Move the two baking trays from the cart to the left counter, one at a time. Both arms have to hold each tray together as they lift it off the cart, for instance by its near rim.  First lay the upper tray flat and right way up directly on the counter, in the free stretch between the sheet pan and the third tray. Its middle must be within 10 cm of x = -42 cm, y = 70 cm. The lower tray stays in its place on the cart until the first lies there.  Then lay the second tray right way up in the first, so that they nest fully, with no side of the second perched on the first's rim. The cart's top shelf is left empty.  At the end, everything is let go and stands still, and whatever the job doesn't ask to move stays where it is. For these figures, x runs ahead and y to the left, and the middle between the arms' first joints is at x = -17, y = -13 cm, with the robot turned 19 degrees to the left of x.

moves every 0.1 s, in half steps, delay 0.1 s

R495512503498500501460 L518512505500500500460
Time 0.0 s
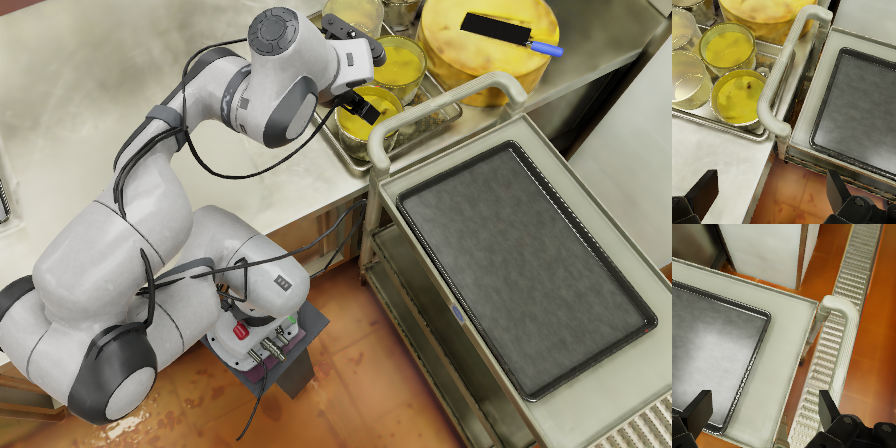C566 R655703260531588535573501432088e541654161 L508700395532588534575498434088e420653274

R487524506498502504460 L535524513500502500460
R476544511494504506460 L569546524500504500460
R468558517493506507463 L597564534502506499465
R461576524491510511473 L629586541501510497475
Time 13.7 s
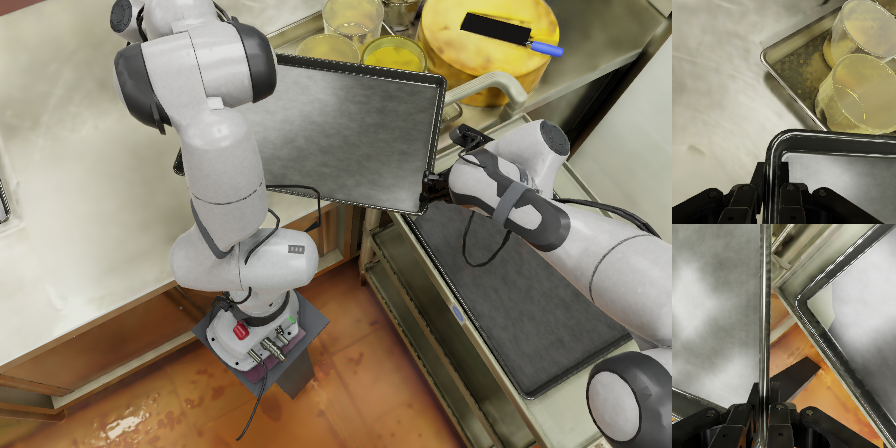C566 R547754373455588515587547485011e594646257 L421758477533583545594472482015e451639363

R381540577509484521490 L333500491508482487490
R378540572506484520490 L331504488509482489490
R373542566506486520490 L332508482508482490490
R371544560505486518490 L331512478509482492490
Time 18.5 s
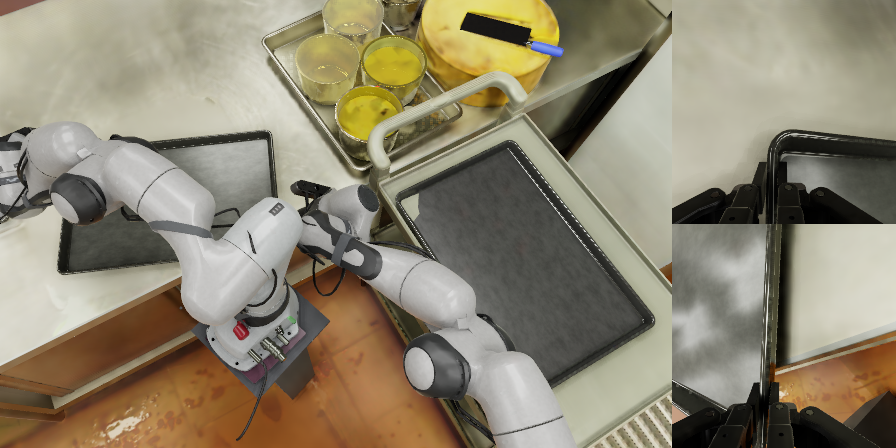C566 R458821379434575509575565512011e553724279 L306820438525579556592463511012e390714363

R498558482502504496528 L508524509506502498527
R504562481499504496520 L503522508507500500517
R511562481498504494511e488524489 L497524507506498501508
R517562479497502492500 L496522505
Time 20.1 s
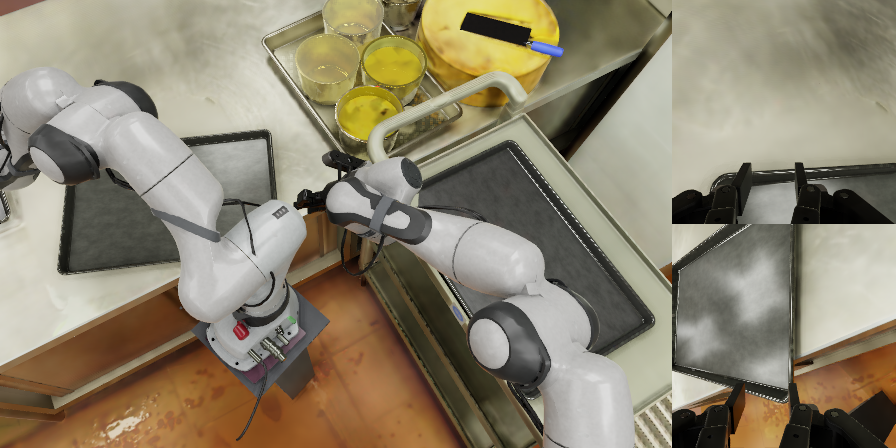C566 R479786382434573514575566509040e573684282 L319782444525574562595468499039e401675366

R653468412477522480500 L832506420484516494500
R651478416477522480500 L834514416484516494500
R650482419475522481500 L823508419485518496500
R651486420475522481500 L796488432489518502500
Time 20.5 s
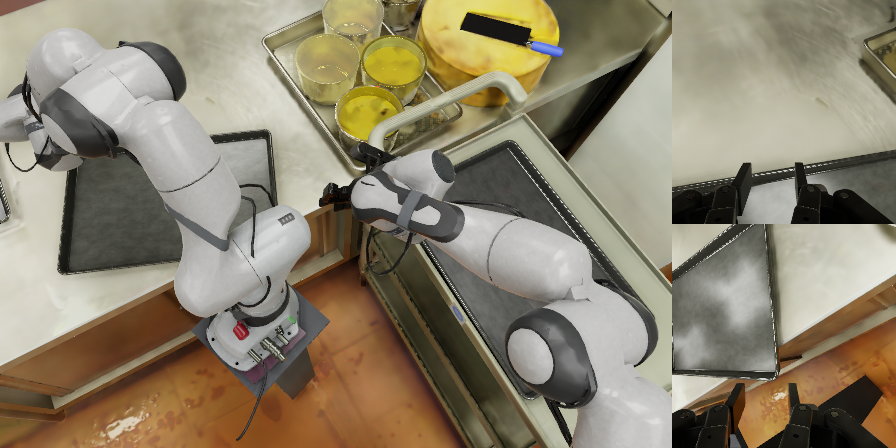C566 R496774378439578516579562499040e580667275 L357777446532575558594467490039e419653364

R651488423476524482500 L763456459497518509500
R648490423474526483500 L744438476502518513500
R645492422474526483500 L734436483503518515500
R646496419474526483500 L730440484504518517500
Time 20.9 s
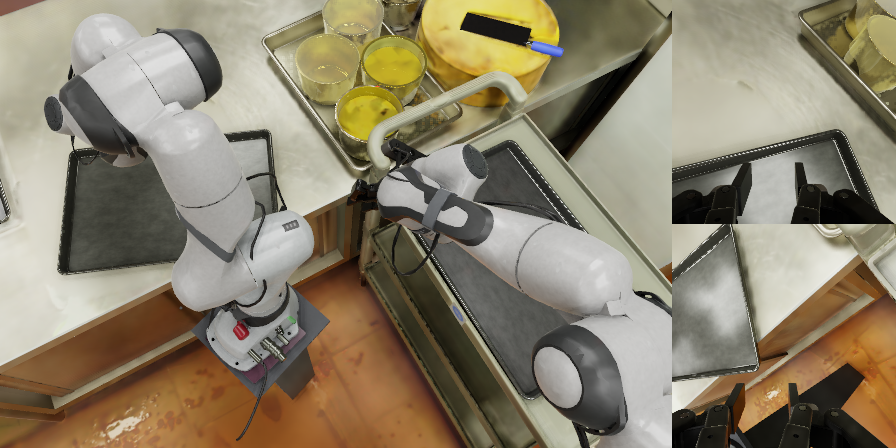C566 R513766374445582517581557487040e584656267 L397774444539576551592467479039e435639356

R644500420474526483500 L726446481504518517500
R646504419476528485500 L722450479504518517500
R646508417476530485500 L718454477503518515500
R647512414474530486500 L712456476503520515500
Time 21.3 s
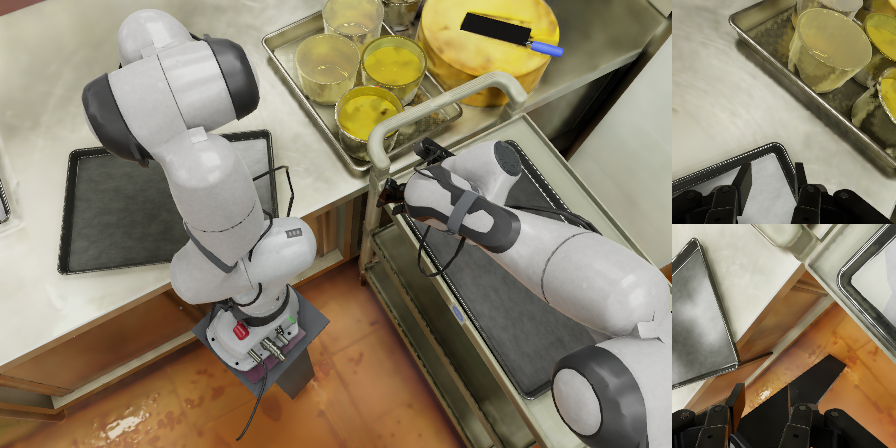C566 R530761370452586517582551474040e586647259 L433767446541577548590472467039e449632346

R646514409473530485500 L710458475503518515500
R647518404473530485500 L706462478504518514500
R648520401474532483500 L706464478504518514500
R647526392474532483500 L704470477504520514500
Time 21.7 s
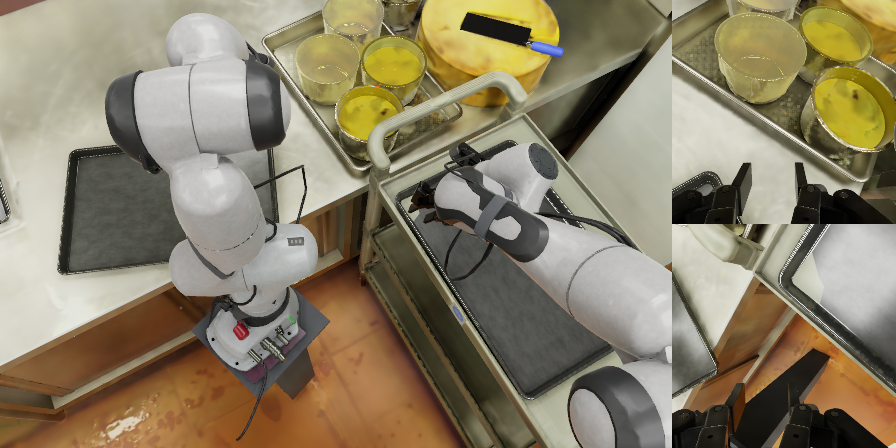C566 R548759364458590515580544460040e588641251 L468762446544578544586477454039e458629339

R646528388473532482500 L702472478503520515500
R644530377473532482500 L700476479504520517500
R642530371473532482500 L700478486506520516500
R637530360473532482500 L704484491507520514500
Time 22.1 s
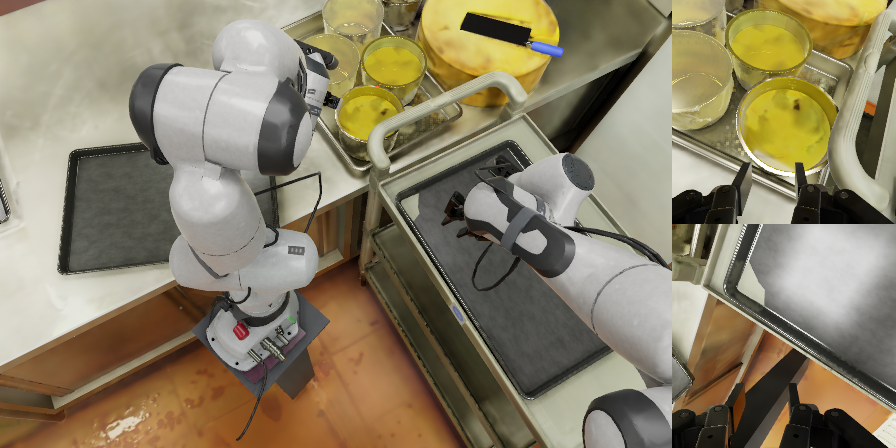C566 R566759354466593513576536446040e588637244 L502758444546580538579483441039e465629336

R633530351474532483500 L704494496504522514500
R628532340473532485500 L704508499504522514500
R623532331473532485500 L704516503503522515500
R619534322474532483500 L708526505504522514500
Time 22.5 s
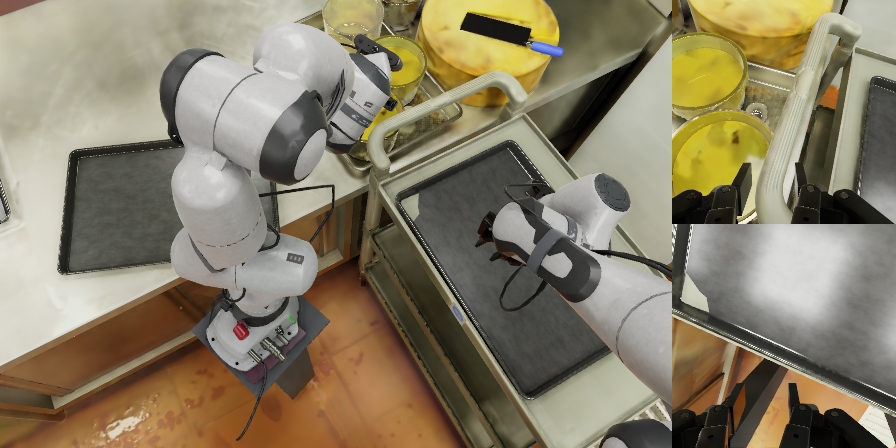C566 R583760340474596509570525433040e589632235 L535754440548581533570488429039e472630339

R615536315476532485500 L711530506506522513500
R610544304476532485500 L714540506508520512500
R605550297476532485500 L713548509508520512500e620570564
R598564290477532484500 L712564512509520511500
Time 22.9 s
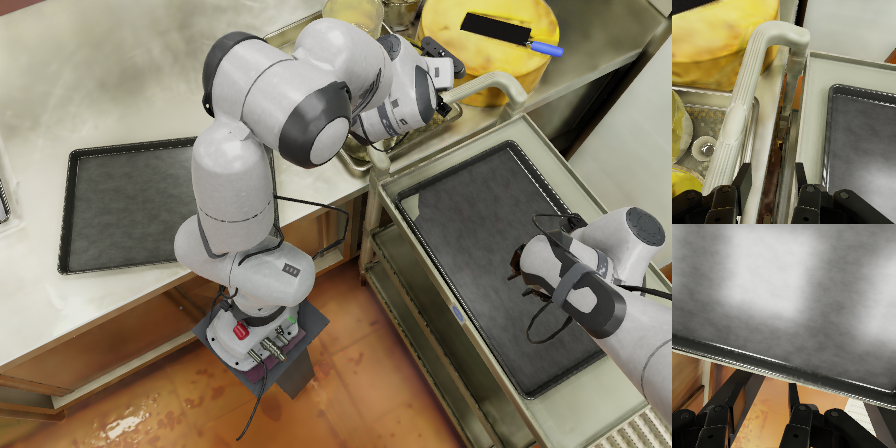C566 R599763320481598504562515423040e588629225 L568757437547584527559492420039e482636349

R593574286478532486500 L714574514509520511500
R582596289484526487500 L706600516508516509500
R573616292488522489500 L697622518507514507500
R550626320490516492500 L658640524506508506500
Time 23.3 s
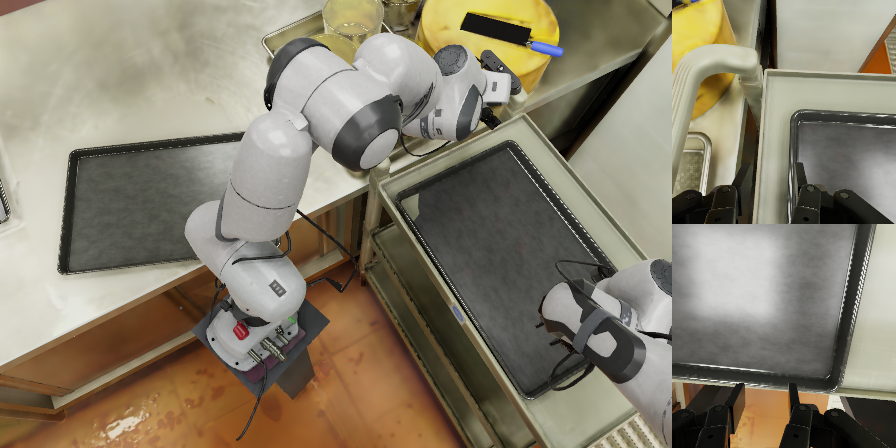C566 R612772296487599497552505414040e588628217 L599767434547585523550496413039e500648356

R530630347492508496500 L623650526505502504500
R510614390493502497500 L578634530
R500600421494502499500 L547610531506498501500
R497572445 L527562533507498500500
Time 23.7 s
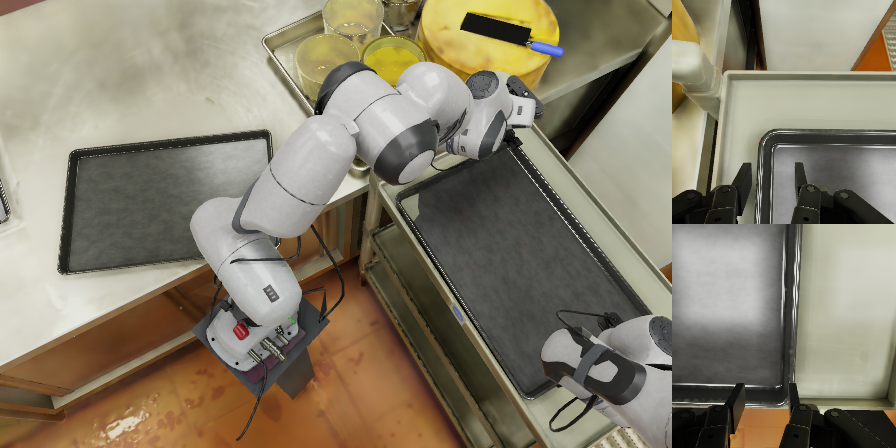C566 R617787278490599496548502412040e591628219 L616788433545587521547496412039e515666361

R498550458 L516524528509498499500
R497532463 L513500523509498499500
R496524469 L508488519509498499500
R496520469 L503490515509498499500
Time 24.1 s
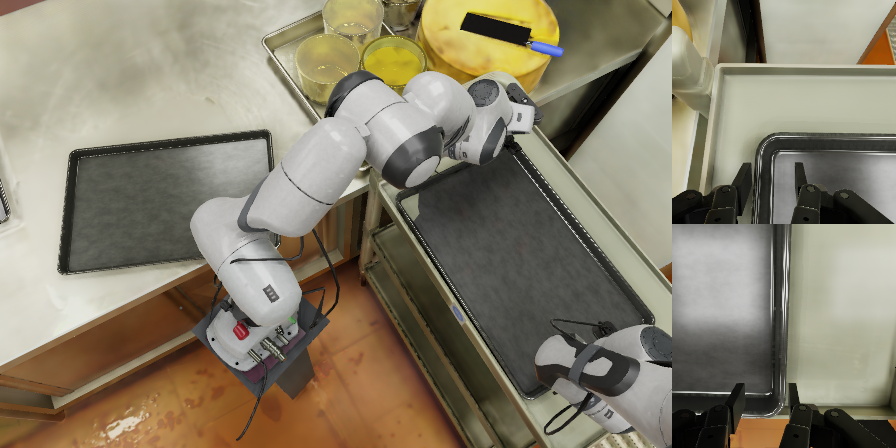C566 R617792276490599496548501412040e593630225 L618794435545587521547497412039e518673363

R496520469 L501494512507498500500
R497518471 L498496508507498500500
R499514477
R502508484
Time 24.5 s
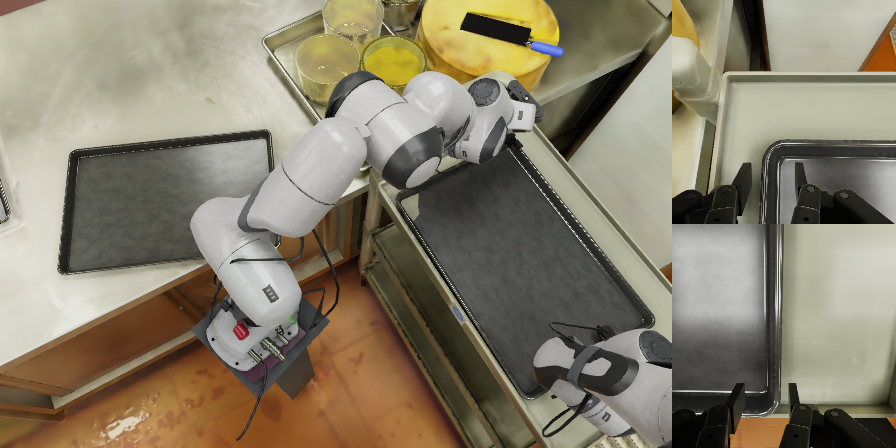C566 R617794274489599495547500412040e594630225 L619793437545586523547499412039e519673363

R503502493 L498502497
L496502498
L494502499
L494500499
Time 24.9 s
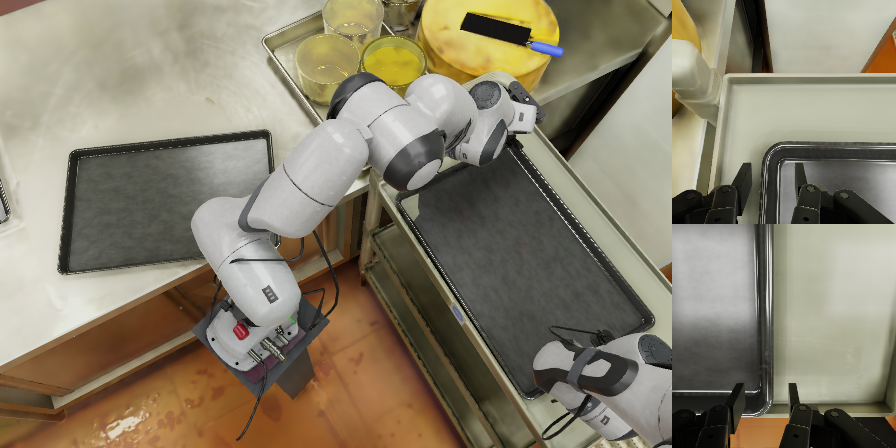C566 R617795272489599494547500412040e594630226 L619793437545586525548500412039e519673362

L496500498
hold
hold
hold
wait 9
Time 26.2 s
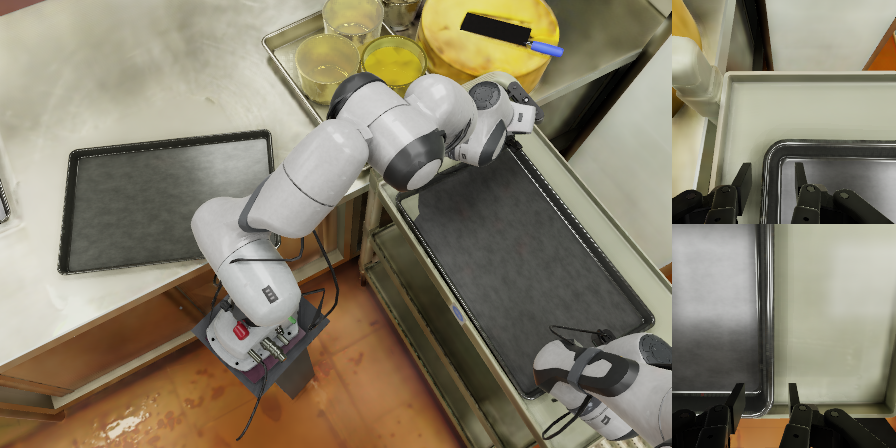C566 R617794272490599495547500412040e594630226 L618794437545586525548500412039e519673362

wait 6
R497512502501500494500 L501510502
R494522506507500488500 L502520506
R493544507507500486500 L500540507499502498500
R488564503506502487500 L501556509
R486568500502504492500 L503562512
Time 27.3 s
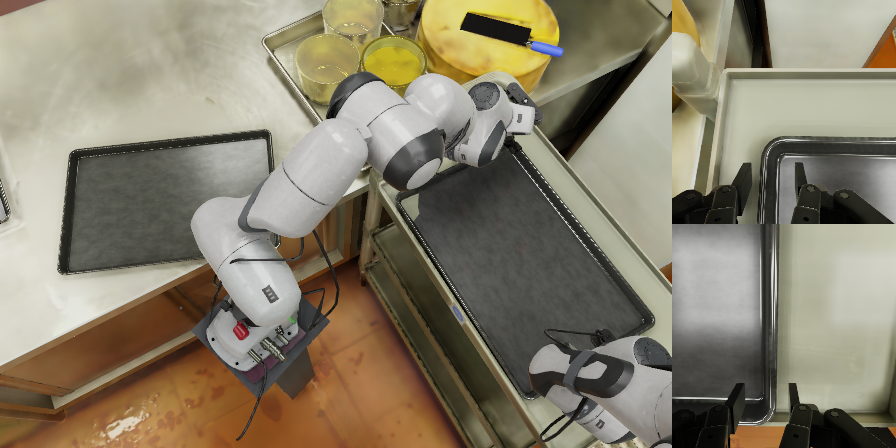C566 R618796274494600498548501412040e595631228 L618795436545586524548499412039e519674363

R486566500501504494500 L506560516
R491556501 L511548517
R498544504 L517536518
R502534506 L517526518
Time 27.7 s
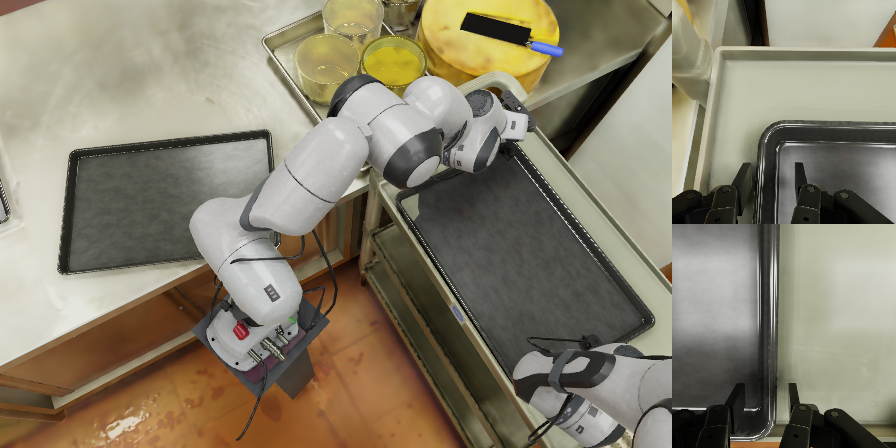C566 R616803273496600498548500412040e598634236 L616802436545586523548499412039e519677365

R503528508 L517522518
R501522509 L515520519
R500520507 L515518519
R499518506 L513516520
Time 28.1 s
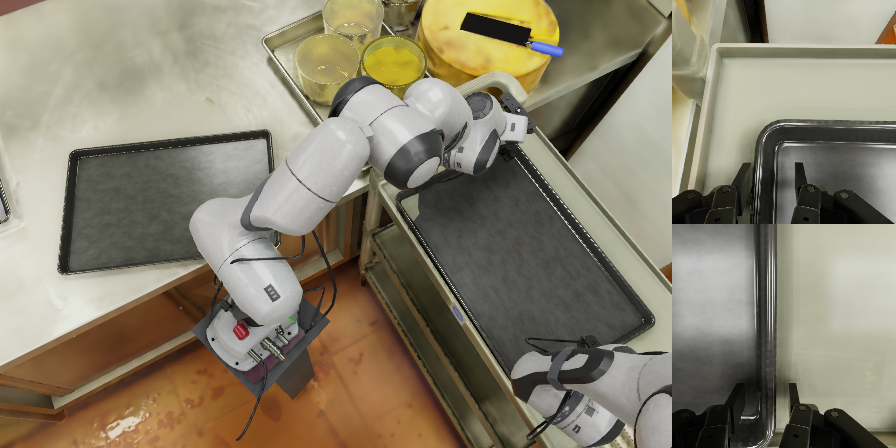C566 R616805273496600498547500412040e600636239 L617803436545586523548499412039e520678365

R499516506 L512516518
R499514506 L512514518
R501512504 L514514517
R499512503 L513514516
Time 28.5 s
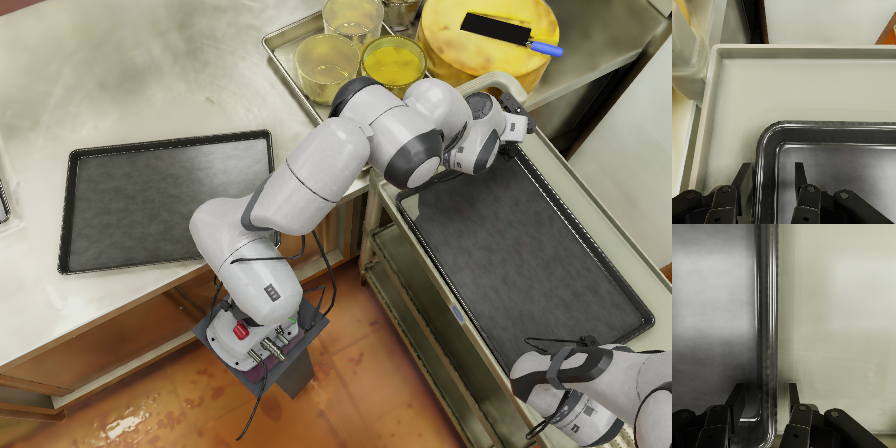C566 R616806273497600499547500412040e601637240 L617804436545586523548499412039e520679366

R499510503 L509512511
R501506502 L506506506
L504502502
hold
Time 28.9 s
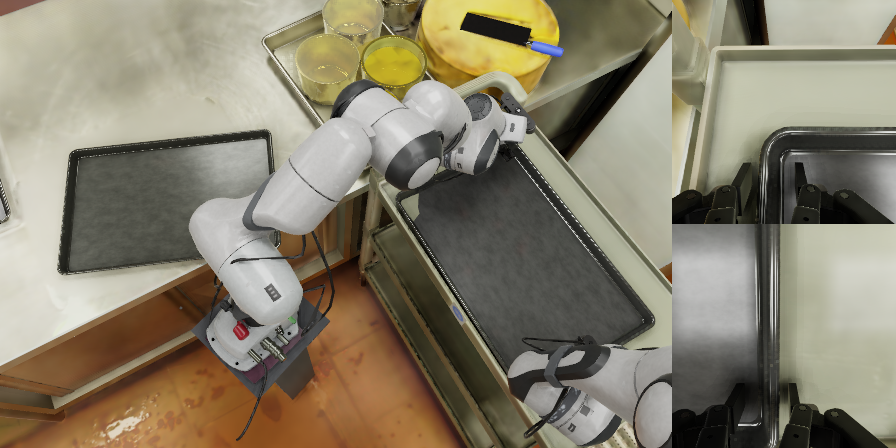C566 R616807274497600499546500411040e602638242 L618806438546585524547500412039e520682367

L499496498
L498496497
L495498496
L495498496
L495498496
L495498496
L495498496
L495498496
L495498496
L495498496
L495498496
L498496497
L498496497
L498496497
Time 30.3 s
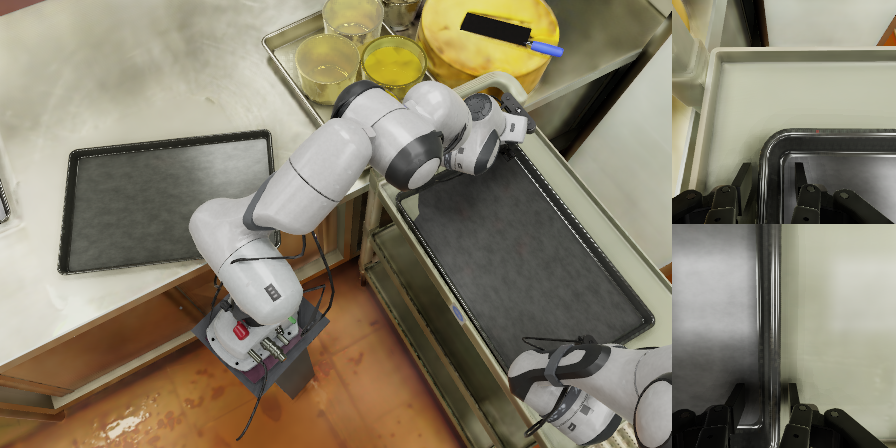C566 R616807274497600499546501411040e602638242 L619806438546585524547500412039e520682367

R498498497
R498500497
R497500495
R498500497
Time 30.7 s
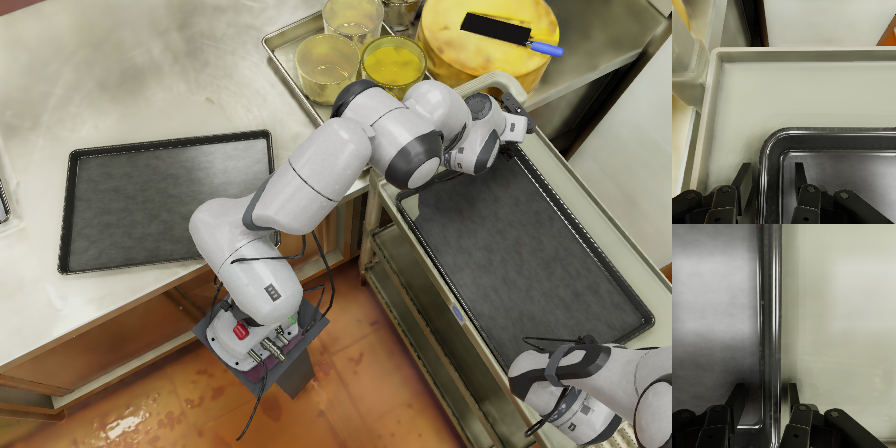C566 R616807274497600499546501411040e602638242 L618805438546585524547500412039e520682367

hold
hold
hold
R500500500498500501460 L501502502498500501460
R499500498498500501460 L501502502498500501460
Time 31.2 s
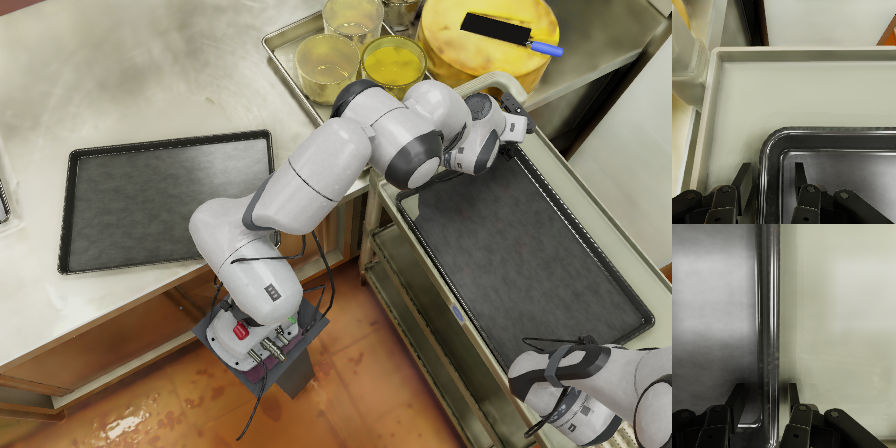C566 R616807274497600499546500411039e602638242 L618805438546586524547499412037e520682367

R499502498498500501462 L503502501498500501464
R499502498498500501472 L503502501498500501474
R498502501498500501478 L503502501500500500478
R498502501498500501478 L503502501500500500478
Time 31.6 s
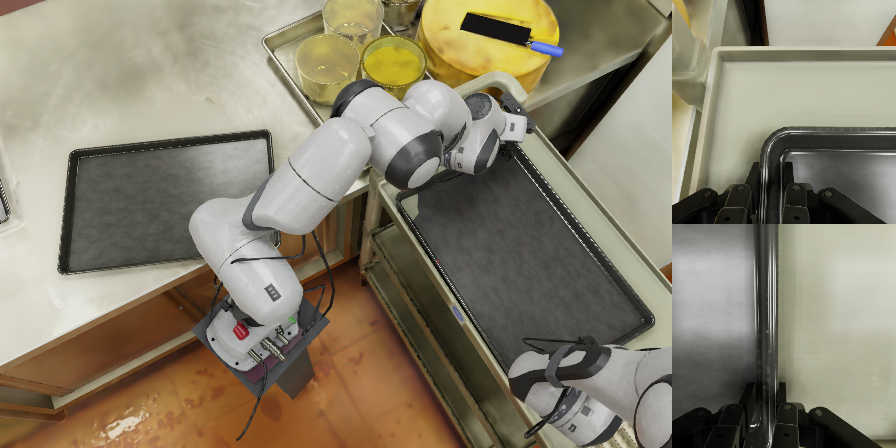C566 R616807273497600499546500411022e602638242 L618805438546586524547499412022e520682367

R499496506498500501478 L502496496500500500478
R498490511 L502490492
R498474511 L501474494
R498456511 L499456496
R498430518 L496428501
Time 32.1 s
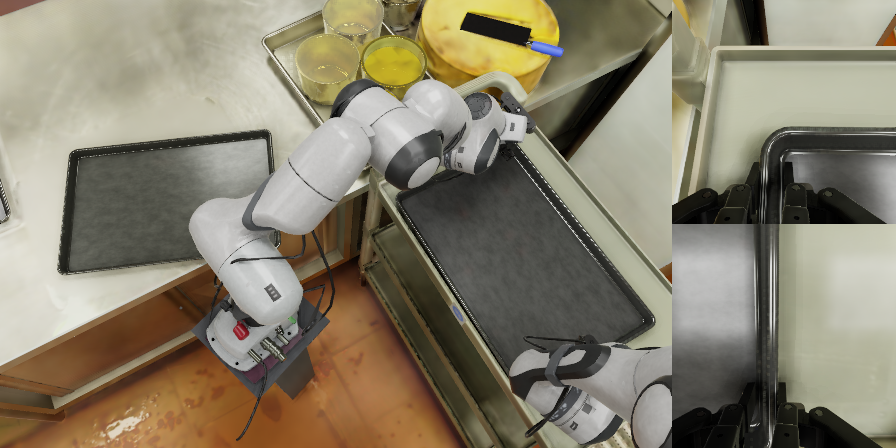C566 R616806273496600497547499412022e600637240 L618805438546586523547499412022e520681367

R498408523503500498490 L493400504
R494390528 L485378510503498501490
R493380529505498497490 L481368511
R492384527505498497490 L475374509503496501490
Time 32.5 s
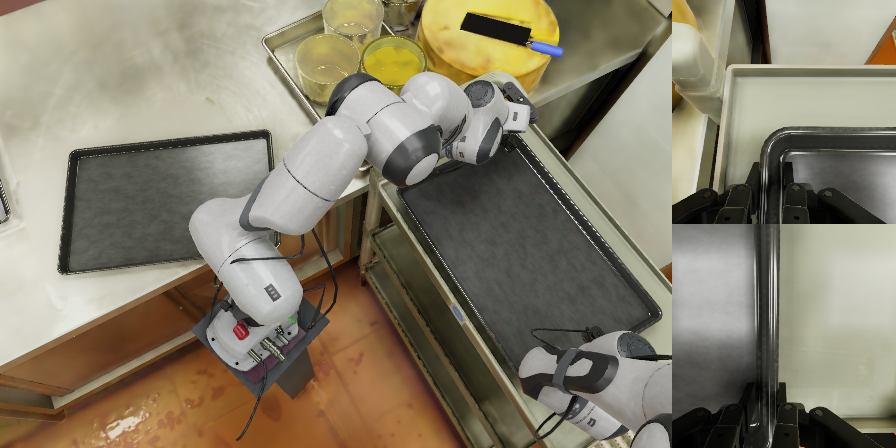C566 R616796276496600496548498412022e594631230 L617796440546586523547498412021e518675365

R496392527505496497490 L472382509
R498414523505498497490 L474406505
R501434519504498495490 L478428500502496499490
R506458516504500495490 L486452497
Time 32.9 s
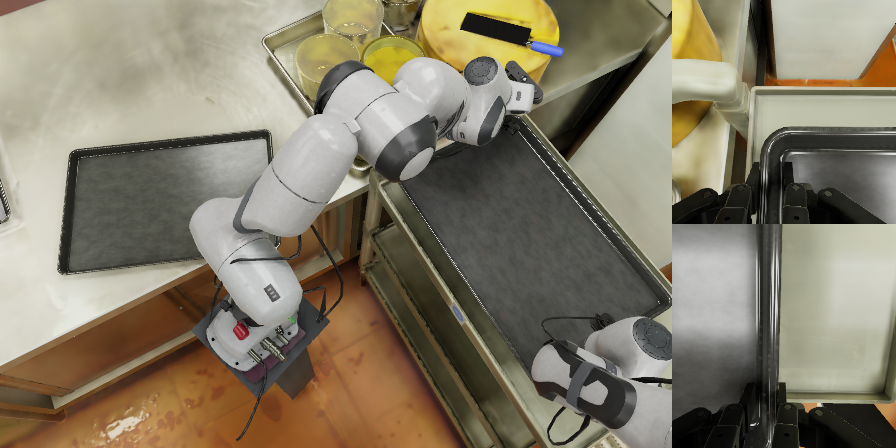C566 R615783278495600497549500413022e589627213 L614782443545586524548499412021e514666363

R506474513504500495490 L491470494
R509484513503502493490 L496478493
R509488513503502493490 L498482494
R510490515503502493490 L501480497
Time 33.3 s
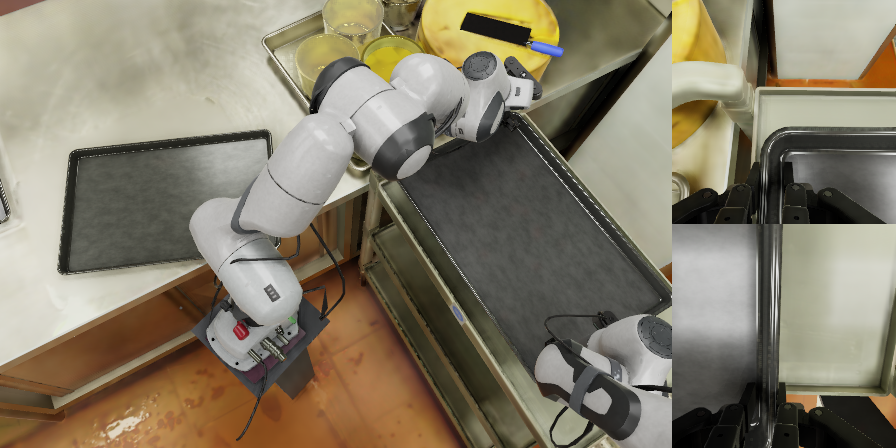C566 R614780278494600497550500413022e587627209 L613779443545586524549498413021e513664362

R511488517503502493490 L501478497
R510490515504502495490 L501478497
R509492513504502495490 L502484496
R508494512 L501492494
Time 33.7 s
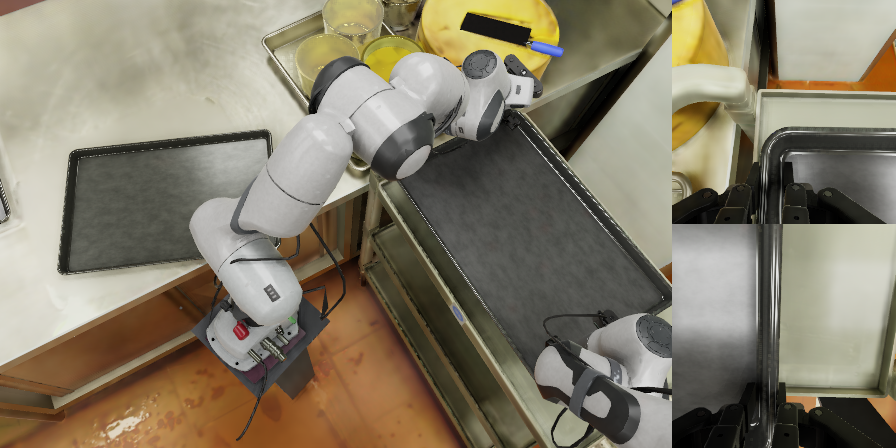C566 R614779279496600497550499414022e587627208 L613777443545586524550498413021e513663361

R507498510 L502500492
R504500509 L501506490
R504500509 L501508490
R504500509 L502506492
R504500509 L502506492
R504500509 L502506492
R503482519 L489490502501498502490
R501466531502498499490 L476474511
R497444550503494501490 L451452531501492502490
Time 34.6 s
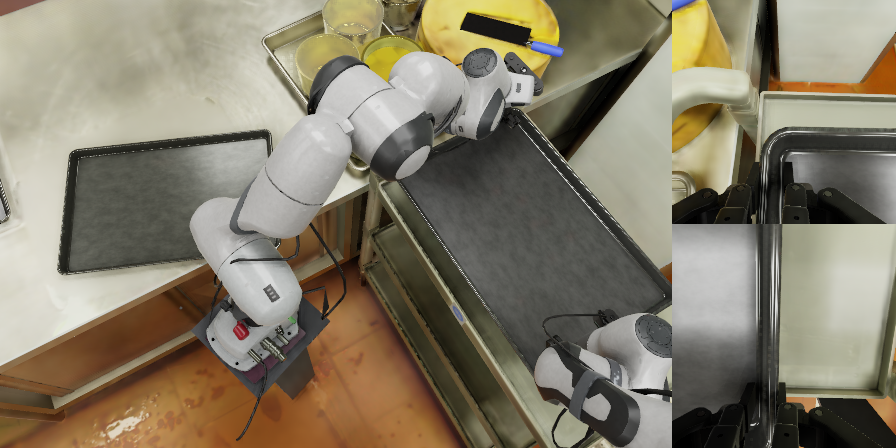C566 R615778279497600497550499414022e587627207 L612775444545586525550499414021e512661360

R495428568503492501490 L427436546500490500490
R487420593504486502490 L394430568498486501490
R480420614504482502490 L369432585496484501490
R470436628505480504490 L350446596494482499490
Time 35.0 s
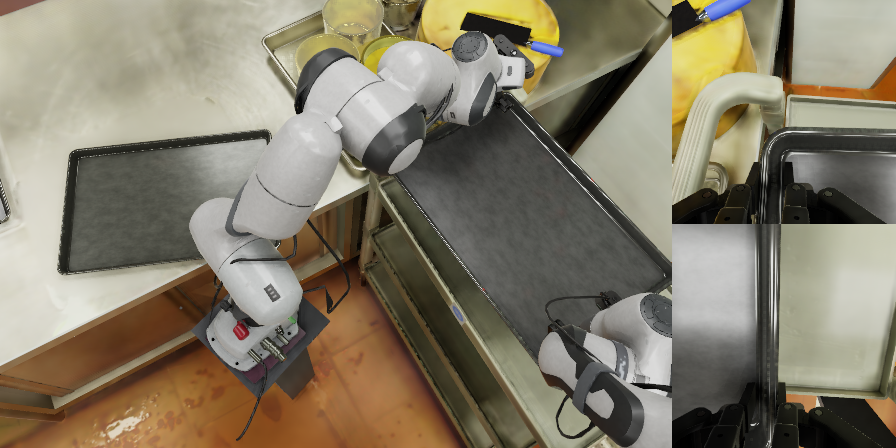C566 R614769287498600499554500416022e585627204 L602766452544585529556500417022e507656360

R465452634504478507490 L339460598494482499490
R457478634504478509490 L334478594496482498490
R455498631503476512490 L335488588496482498490
R451512629503474515490 L335494581495482496490
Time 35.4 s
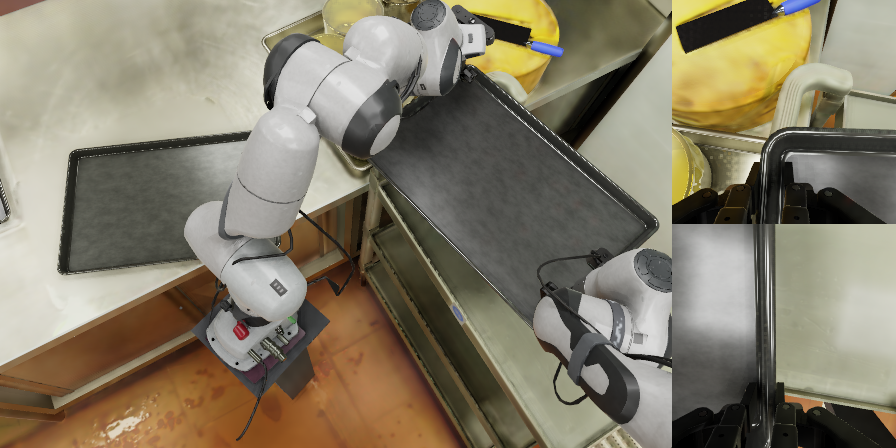C566 R609758305498600504563504422019e585627207 L578760467540586532566497425022e496649362

R449520625503474515490 L336496576496482493490
R447522622504474517490 L334494568494484492490
R443522620506472516490 L332492562496484491490
R438522616507472517490 L329490554496482491490
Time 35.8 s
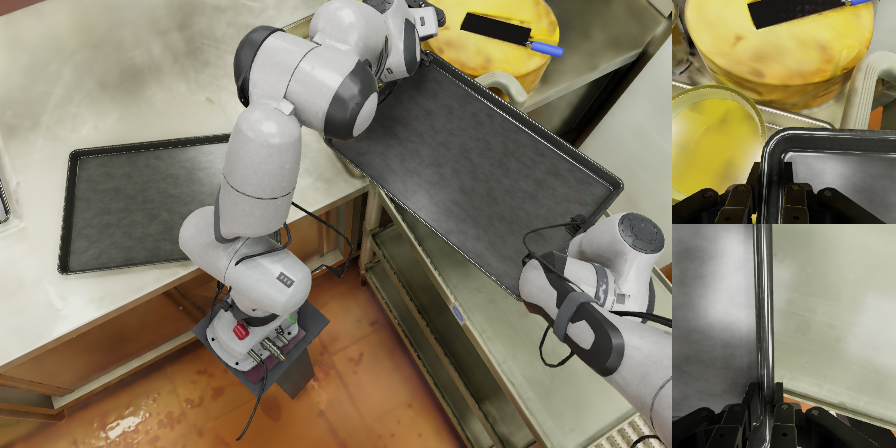C566 R602757321493600507571510430018e587628218 L551760478538586534574494433021e487646365

R436522613507472517490 L328488548496482491490
R432524608508472519490 L328488541498482489490
R430524604508472519490 L326488535498482489490
R426524602509472521490 L326488527497482488490
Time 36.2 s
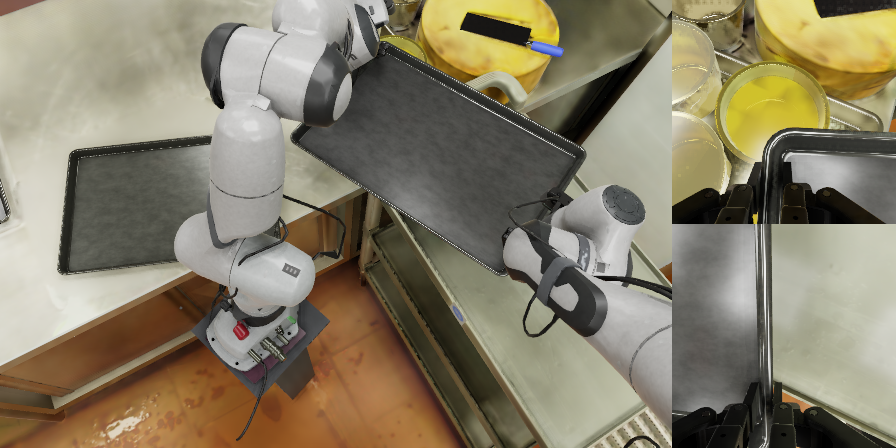C566 R592757336487599510578517440016e587630228 L523760485537585537582490443019e477644366

R425524600509472521490 L325488523497482488490
R421524598509472521490 L326488520498482487490
R419524598507474522490 L324488517498482487490
R413524597507474522490 L323488512498482487490
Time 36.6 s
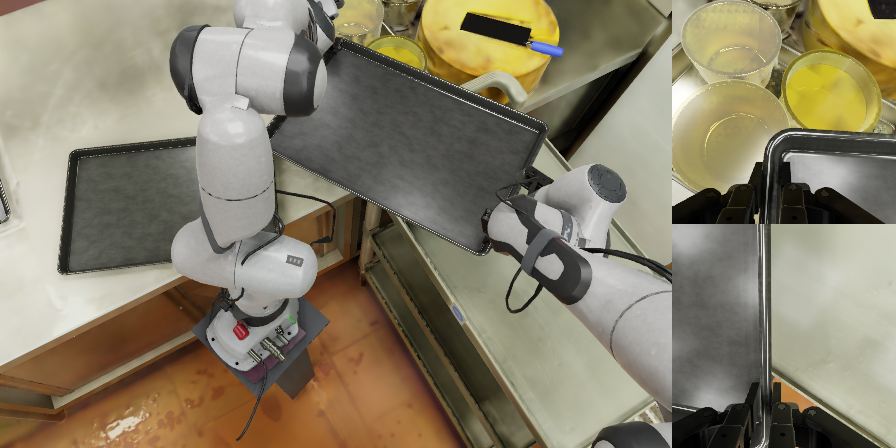C566 R581756348478597513584525452014e587633237 L494759488536585539587484454018e467641366

R410524596508474523490 L321488509499482488490
R407524596508472523490 L320488505499482488490
R406526594509472525490 L321488502501482487490
R404526593509474525490 L320488497501482487490
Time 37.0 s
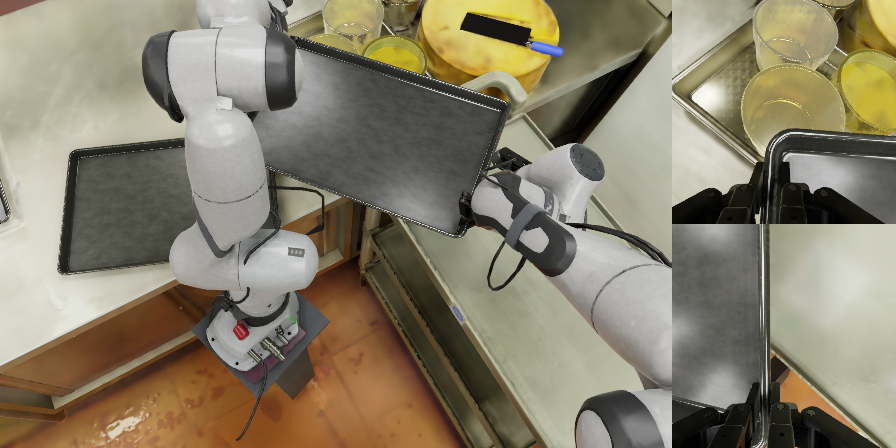C566 R569756359470594514587533464012e586637245 L466759487535584542591479465017e459640365

R400528591511476524490 L321490495501482487490
R395528587511476524490 L323490491501482487490
R392528587513478523490 L322490489503484486490
R387526583514478524490 L324488485503484486490
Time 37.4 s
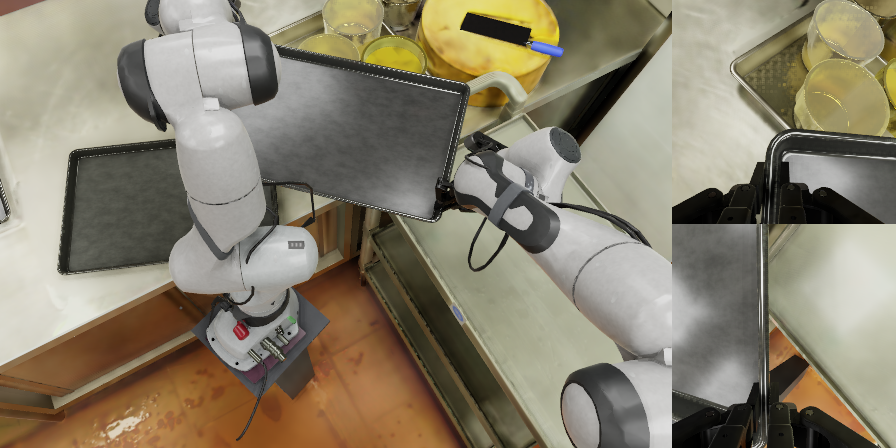C566 R556756369461591514588541476011e586642253 L437759483534582545594474476016e452640363

R384524582514478524490 L323490484504484488490
R381524577512480526490 L324494478504484488490
R379524574511480524490 L325498475504484488490
R376524566509480525490 L326504470503484491490
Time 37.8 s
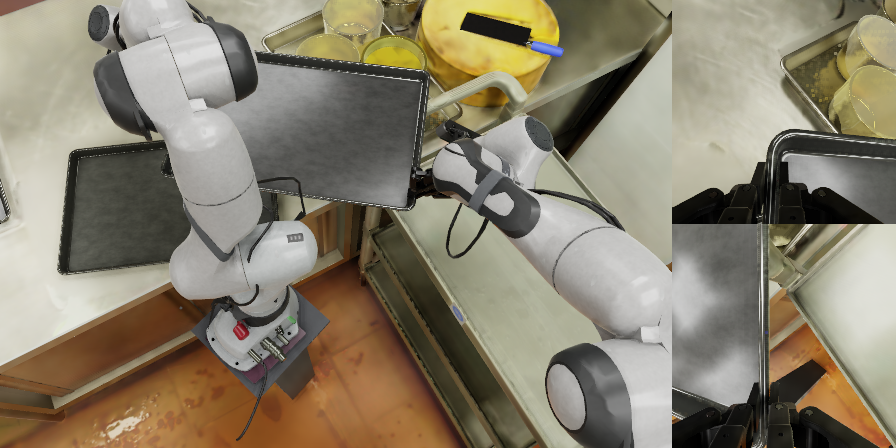C566 R541756377453587515587548487011e585648260 L410757476533581549594470487014e444640362

R371524562508480523490 L324510466503484491490
R368524555508480523490 L324514459503484491490
R366526551508480523490 L324516456503486491490
R362530542506480523490 L324522452504486492490
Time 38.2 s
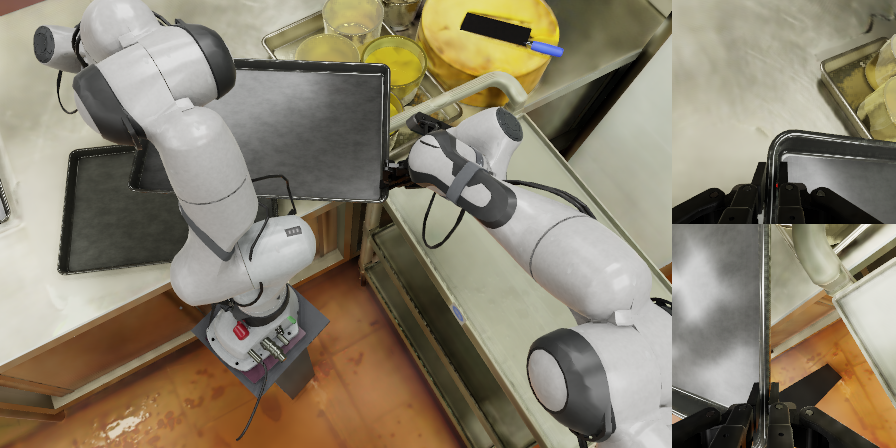C566 R525757382447584513584553497011e582655266 L384756467530579553594466498013e436641361

R359534537506480523490 L322526450503488493490
R354542530504482521490 L322536450503488493490
R348552525503482519490 L322544450503490493490
R341568515504486517490 L323560455504494495490
